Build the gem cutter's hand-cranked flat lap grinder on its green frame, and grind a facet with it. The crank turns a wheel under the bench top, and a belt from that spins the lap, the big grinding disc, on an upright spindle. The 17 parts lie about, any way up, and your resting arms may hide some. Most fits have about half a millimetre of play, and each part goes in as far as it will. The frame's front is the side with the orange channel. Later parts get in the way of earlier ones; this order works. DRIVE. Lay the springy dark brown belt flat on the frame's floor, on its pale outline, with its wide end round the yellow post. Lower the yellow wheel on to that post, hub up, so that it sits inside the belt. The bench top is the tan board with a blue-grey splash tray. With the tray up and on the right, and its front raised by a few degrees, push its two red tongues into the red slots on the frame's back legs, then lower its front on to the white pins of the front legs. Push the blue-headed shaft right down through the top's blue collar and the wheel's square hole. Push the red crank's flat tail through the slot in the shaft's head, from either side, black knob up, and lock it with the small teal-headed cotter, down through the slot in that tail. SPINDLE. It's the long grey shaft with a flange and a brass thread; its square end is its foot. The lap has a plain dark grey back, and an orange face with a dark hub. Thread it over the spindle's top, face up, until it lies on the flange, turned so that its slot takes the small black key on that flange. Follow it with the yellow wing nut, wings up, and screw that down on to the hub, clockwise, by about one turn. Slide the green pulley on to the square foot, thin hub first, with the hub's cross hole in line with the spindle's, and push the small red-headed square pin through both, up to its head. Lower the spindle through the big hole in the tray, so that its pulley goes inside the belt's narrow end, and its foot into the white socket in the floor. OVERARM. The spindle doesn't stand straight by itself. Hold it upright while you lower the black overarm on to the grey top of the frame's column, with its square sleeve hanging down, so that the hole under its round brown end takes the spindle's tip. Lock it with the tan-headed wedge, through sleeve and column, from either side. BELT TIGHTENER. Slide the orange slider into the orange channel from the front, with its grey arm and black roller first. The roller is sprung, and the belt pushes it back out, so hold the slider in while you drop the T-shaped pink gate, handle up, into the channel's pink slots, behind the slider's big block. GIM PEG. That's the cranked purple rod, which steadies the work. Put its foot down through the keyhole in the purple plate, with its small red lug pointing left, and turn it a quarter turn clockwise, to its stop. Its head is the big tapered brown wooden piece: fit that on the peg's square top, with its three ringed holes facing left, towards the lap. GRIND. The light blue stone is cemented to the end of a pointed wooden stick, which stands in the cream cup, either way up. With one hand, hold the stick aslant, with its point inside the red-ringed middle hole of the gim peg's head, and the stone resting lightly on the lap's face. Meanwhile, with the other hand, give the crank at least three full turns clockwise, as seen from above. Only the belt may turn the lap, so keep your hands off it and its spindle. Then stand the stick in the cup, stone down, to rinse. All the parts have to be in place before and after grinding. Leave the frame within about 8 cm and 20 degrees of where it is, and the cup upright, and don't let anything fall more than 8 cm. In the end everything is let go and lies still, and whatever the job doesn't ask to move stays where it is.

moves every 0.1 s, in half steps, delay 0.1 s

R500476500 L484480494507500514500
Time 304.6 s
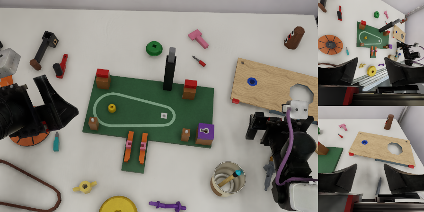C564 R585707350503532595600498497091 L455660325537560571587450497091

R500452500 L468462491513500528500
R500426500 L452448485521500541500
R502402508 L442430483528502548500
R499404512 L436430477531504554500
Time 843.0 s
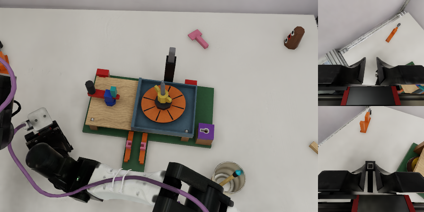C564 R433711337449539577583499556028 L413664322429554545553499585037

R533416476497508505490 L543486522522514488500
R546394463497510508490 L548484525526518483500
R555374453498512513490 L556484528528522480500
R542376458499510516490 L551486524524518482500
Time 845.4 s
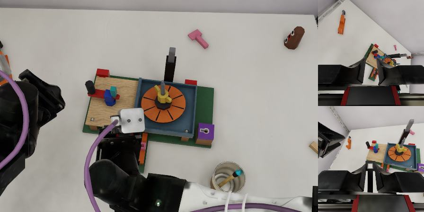C564 R482669324473532591596521521028 L451660339487544589581453535037

R590464527496522495490 L574482518517538492500
R585464535496520492490 L576480519519540493500
R586460548492522490490 L582478521521544494500
R572452541494518494490 L573476517518538495500
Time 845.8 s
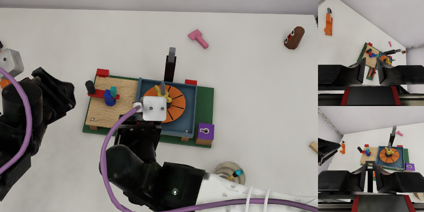C564 R493666329483534593598519511028 L457661341500540592584450522037

R559438544495516497490 L573474517519540493500
R552440549493512493490 L575474514521540494500
R553440562489514491490 L579476514522544496500
R543456551489510491490 L569478512519538496500
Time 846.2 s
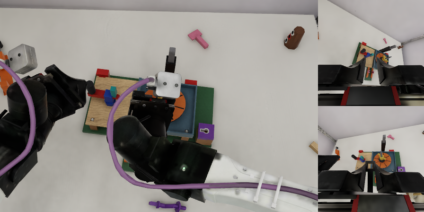C564 R500658338493535593598519500028 L464661343512536593585448509037

R535480552485506483490 L570476511521540497500
R529502550479500477490 L571474509524540497500
R526496565477498477490 L575476509526544498500
R528496552481498482490 L568478507524538497500
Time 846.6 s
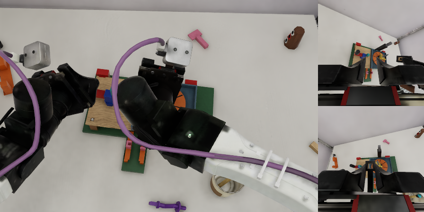C564 R505652349500538593598517493028 L470662345524532592585448496037

R532496553481496482490 L569478505526540498500
R529500550479494481490 L568476502527540499500
R526500565479494481490 L573476503529544500500
R523504552481494482490 L564476502527538499500
